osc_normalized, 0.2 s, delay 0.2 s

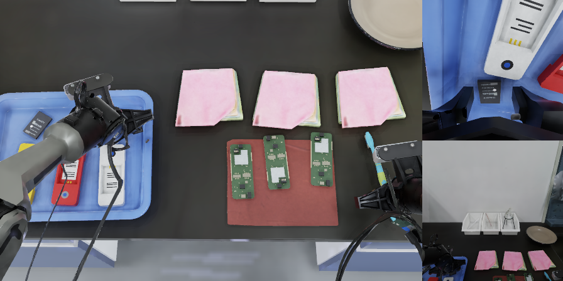R 234 -323 23, 31 4 -95, -16 99 -1, 11. L 363 196 31, 34 10 -93, -31 95 -1, 52. Camera 5 -2 854, 38 1 -93, 0 -100 -1

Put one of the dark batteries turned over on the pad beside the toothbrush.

[0.000, 0.000, -0.008, 0.000, 0.000, 0.000, 1.00, 0.000, -0.002, -0.008, 0.003, 0.004, 0.000, -0.27]
